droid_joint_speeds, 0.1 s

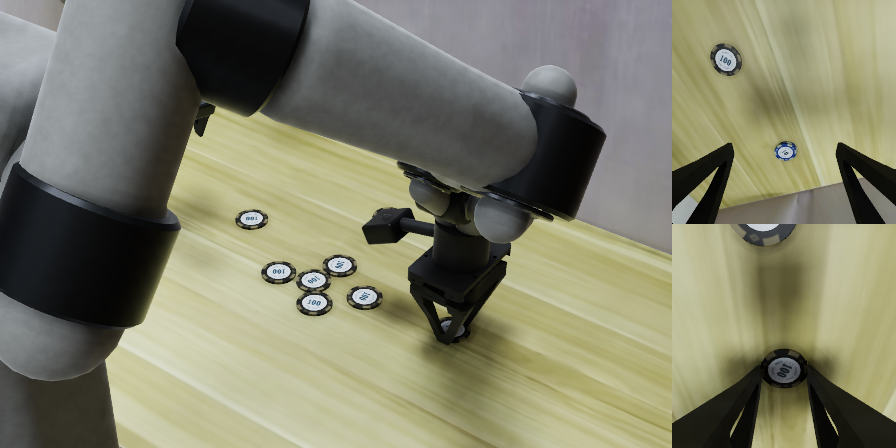R joints -56 30 -79 -84 2 43 -50, 452 -120 12, 1 1 -100, 100 0 1, 39. L joints -59 63 -69 -99 -13 7 -65, 430 273 113, 1 -1 -100, -94 34 -1, 88. Camera -343 -554 768, 66 49 -57, 60 -80 0

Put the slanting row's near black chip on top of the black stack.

[-0.10, 0.07, 0.00, -0.20, 0.07, 0.06, -0.03, 0.64, 0.00, 0.00, 0.00, 0.00, 0.00, 0.00, 0.00, 0.00]
